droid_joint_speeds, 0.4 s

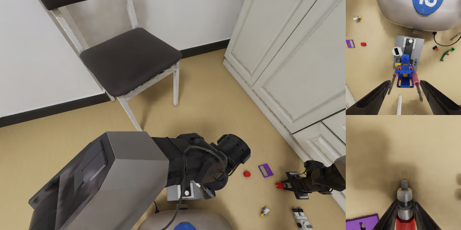R joints -32 173 -101 -6 18 61, 252 -566 17, 1 7 -100, -100 0 -1, 24. L joints -57 138 -110 37 37 118, 307 -32 351, 25 5 -97, -21 98 -1, 55. Camera 230 40 823, 51 0 -86, -1 -100 0

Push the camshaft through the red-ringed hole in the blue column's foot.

[-0.02, -0.13, 0.17, -0.04, 0.01, -0.04, 0.93, 0.00, 0.00, 0.00, 0.00, 0.00, 0.00, 0.41]
